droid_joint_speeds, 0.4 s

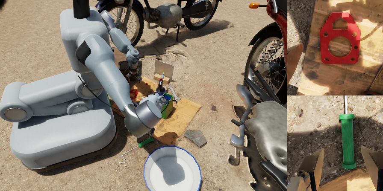R joints -21 26 -62 106 -60 41 -51, 209 -301 120, -17 -4 -98, -16 99 -1, 47. L joints 16 -37 65 -103 -149 -22 -60, 298 230 118, 1 7 -100, 77 -63 -3, 95. Camera -20 -871 1109, 24 66 -71, 94 -35 0

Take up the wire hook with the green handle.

[-0.06, 0.26, -0.06, -0.23, 0.02, -0.09, -0.13, 0.56, 0.13, -0.10, 0.03, 0.15, 0.03, 0.01, 0.16, 0.06]
